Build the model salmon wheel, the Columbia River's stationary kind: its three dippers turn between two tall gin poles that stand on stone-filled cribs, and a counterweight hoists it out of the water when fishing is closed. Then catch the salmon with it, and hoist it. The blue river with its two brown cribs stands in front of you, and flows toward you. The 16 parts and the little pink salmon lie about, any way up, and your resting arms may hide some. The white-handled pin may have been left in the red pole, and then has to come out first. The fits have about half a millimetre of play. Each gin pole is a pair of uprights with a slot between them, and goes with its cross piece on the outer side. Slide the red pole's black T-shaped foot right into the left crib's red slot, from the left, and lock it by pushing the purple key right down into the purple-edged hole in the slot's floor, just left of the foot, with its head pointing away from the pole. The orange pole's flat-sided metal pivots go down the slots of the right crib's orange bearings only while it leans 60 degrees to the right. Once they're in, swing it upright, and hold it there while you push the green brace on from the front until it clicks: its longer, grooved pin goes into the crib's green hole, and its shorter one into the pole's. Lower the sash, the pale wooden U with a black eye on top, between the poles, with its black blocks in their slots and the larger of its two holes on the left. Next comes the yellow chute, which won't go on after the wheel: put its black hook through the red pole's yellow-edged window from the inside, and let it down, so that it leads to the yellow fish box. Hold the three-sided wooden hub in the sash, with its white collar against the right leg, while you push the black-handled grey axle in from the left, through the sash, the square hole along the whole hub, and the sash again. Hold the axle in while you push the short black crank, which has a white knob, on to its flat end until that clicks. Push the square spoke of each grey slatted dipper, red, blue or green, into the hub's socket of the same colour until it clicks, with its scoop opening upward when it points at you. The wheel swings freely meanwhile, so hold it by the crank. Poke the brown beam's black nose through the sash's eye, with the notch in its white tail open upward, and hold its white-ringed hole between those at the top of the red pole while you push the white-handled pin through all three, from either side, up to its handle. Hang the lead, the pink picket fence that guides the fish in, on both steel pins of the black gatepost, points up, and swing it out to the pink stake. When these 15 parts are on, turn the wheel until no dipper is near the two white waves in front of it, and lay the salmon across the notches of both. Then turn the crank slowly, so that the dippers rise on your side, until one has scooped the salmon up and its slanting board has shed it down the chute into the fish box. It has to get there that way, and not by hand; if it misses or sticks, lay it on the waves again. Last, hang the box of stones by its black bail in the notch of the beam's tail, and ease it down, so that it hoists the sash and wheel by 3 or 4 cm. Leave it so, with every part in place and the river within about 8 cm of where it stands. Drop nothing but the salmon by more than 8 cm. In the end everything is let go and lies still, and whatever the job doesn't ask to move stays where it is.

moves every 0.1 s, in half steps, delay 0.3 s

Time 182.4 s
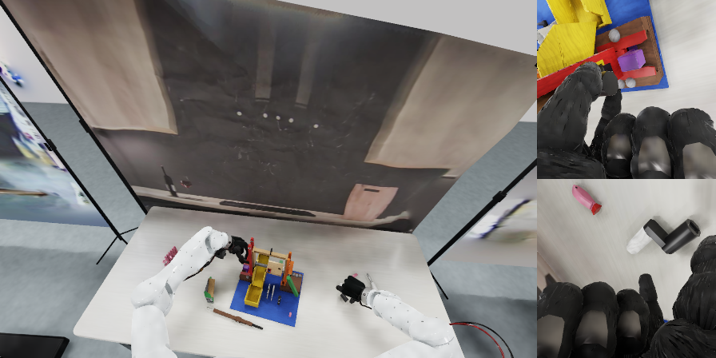C545 R596805365498600499551500414053e612695289 L474787396557558442519560578015e406722327

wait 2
Re509516476
Re516534452
Re518546440
R504500498e511548442
R503500497e506548448
R504502496e503548453
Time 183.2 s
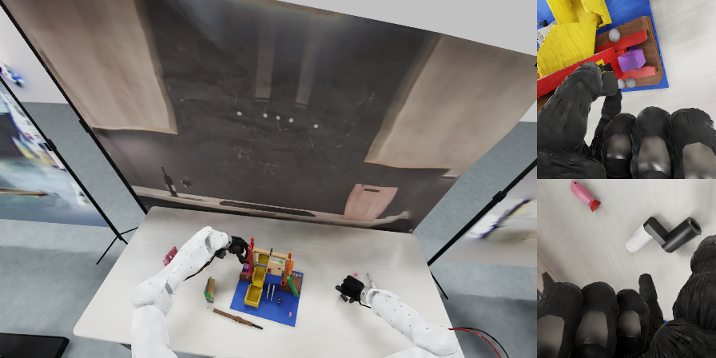C545 R596805366499600498552499415053e613699284 L474787396557558442519560578015e406722327

R504504493e499548455
R504504493e495552456
R504504493e491558455
R501504493e485566455
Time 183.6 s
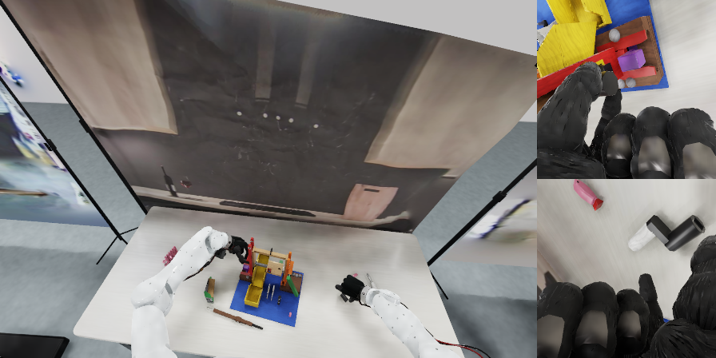C545 R596805366498600499552500414053e614708275 L474787396557558442519560578015e406722327

R501506493e479570455
R503504494e474570461
R500504497e471566467
Re467564474
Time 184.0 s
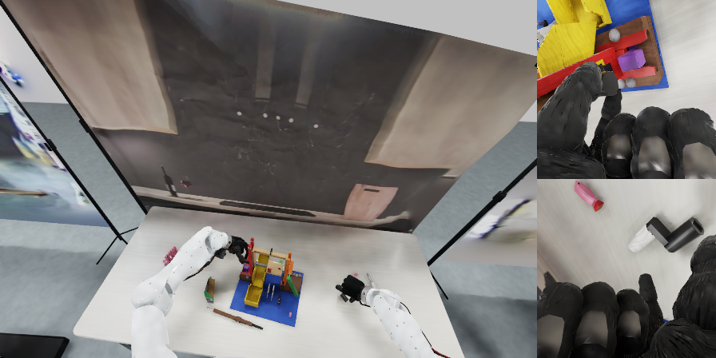C545 R596805366499600499552499415053e612719268 L474787396557558442519560578015e406722327

Re463562478
Re459562483
R499496501e469542489
R499496501
